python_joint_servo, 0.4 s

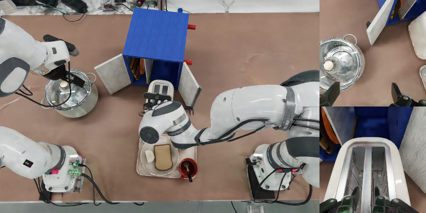R joints 79 22 -4 -115 -53 128 124, 262 26 136, 63 -10 -77, -14 -99 2, 27. L joints -29 -55 -4 -153 -2 109 -5, 265 363 371, 16 -7 -98, -41 -91 0, 85. Camera -89 23 1036, 35 0 -94, -1 -100 0
right.servo_j([1.388, 0.383, -0.062, -2.012, -0.927, 2.227, 2.165])
right.gripper.move(0.027)
left.servo_j([-0.508, -0.968, -0.073, -2.671, -0.032, 1.900, -0.093])
left.gripper.move(0.085)

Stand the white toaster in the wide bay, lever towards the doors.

right.servo_j([1.421, 0.390, -0.092, -2.011, -0.976, 2.213, 2.214])
